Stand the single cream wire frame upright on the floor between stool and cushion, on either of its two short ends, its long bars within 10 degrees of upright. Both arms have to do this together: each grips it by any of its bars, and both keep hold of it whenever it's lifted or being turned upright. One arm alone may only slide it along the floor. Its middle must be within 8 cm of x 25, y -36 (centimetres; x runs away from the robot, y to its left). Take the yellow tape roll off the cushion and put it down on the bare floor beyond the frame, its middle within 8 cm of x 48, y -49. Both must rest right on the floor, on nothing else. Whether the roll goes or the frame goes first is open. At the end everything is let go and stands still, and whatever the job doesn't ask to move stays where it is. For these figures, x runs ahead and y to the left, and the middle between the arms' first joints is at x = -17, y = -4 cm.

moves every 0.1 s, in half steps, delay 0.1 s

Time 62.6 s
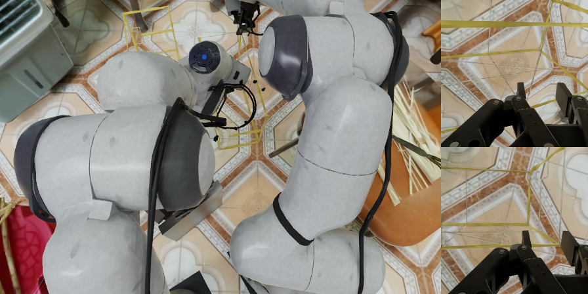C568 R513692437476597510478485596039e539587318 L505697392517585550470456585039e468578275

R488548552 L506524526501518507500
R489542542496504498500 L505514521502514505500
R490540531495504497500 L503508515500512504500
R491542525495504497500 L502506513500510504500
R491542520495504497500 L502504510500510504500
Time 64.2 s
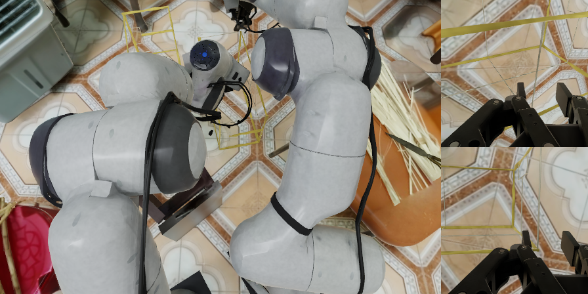C568 R511698447475596512479482596039e538600324 L507703397519585548481455587039e466585280

R494530506496502495500
R494530506495502497500
R494530506495502497500
R494530506495502497500
R493530505495502497500
R493532505495502497500
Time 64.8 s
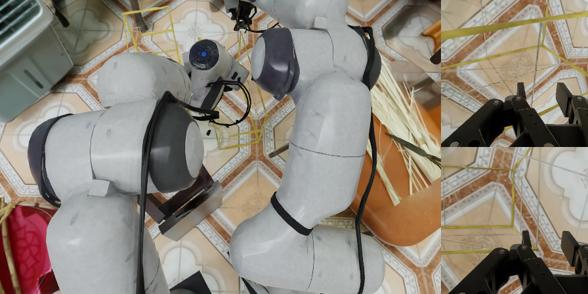C568 R511698447475596512479482596039e538600324 L507703397519585548482455587039e465585280

R494526508
R495520509
R496514507
R496512507
R496510507
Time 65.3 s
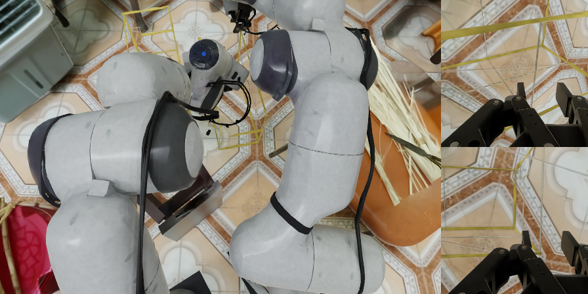C568 R511700447475596511479483596039e538602325 L507703397519585548482455587039e465585280

R496512507
R497512505
R497512505
R497512505
R495512504
R495512504
R495512504
R494524506 L503508506
R491536509 L507518513
R488548510 L510530519
R487552511 L512536524
R488548514 L514538525
R492542516 L513534523
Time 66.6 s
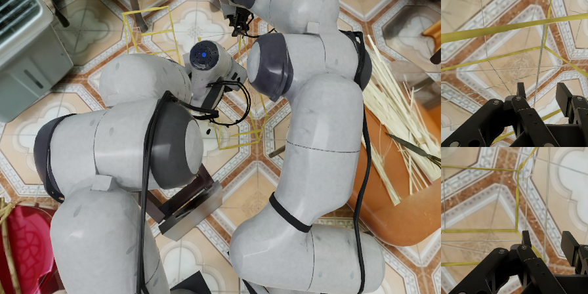C568 R509705446475596510478485596039e537605326 L507706399520586548482455588039e465588282

R493534517 L511526522
R493528517 L508520520
R493526517 L506516519
R493526517 L505516516
R494526515 L505516516
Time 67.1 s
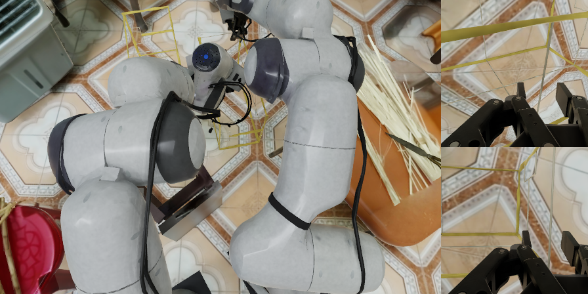C568 R508710447475596509478485596039e536609328 L509711402521586548482456588039e465594285

R494522515 L504514514
R497518514504504497500 L503508511
R497512514504504497500 L501504507
R497510514504504497500 L502502505
R498510512
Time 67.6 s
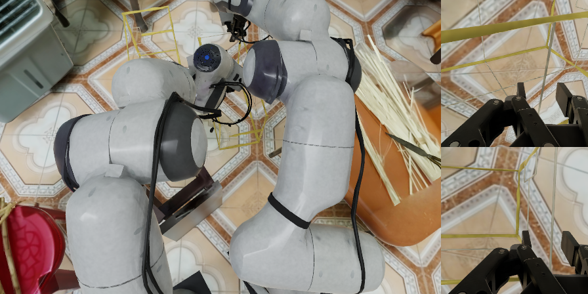C568 R508712447475596509478485596039e536610328 L509713403521585548482456588039e466595286

R498510512
R498510512
R498510512
R498510512
R498510512
R498510512
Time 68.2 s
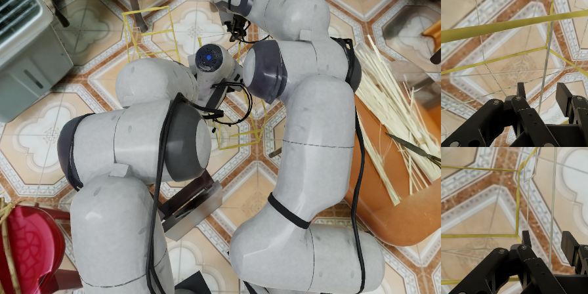C568 R508712447475596509478485596039e535610328 L509713403519586548483455588039e467596286

R499510511
R498508508
R500504504
hold
hold
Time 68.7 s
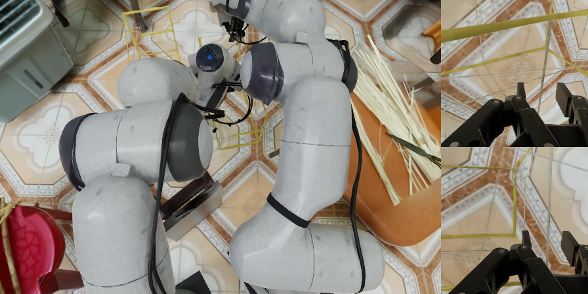C568 R507714449476596511480484597039e535612329 L509713403519586548483455587039e468596286

R503496499
R501496498
R501496498
R502498496
R502498496
R500498496
R500498496
R500498496
R500498496
R500498496
R500498496498500499460 L499498497498500499460
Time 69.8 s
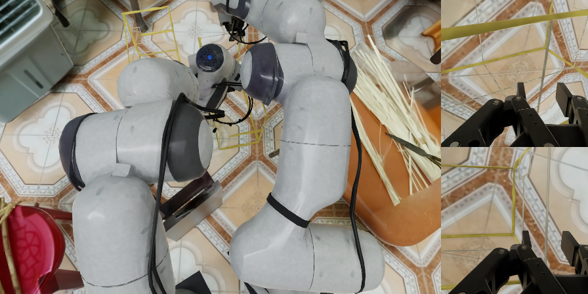C568 R508714449476596511480484597039e535612329 L509713403519585548482455587039e468596286

R500498496498500499460 L499498497498500499460
R500498496498500499461 L499500497498500499462
R500498496498500499476 L499500497498500499479
R500498496498500499492 L499498497498500499495
R500498496498500499495
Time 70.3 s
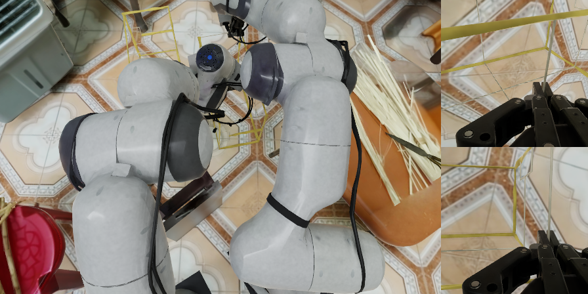C568 R508714449476597511480484597004e534612329 L509713403519585548482455587004e468596286

R500498496498500499495
R500498496498500499495
R500498496
R500498496
R500498496
R500498496
R502498496
hold
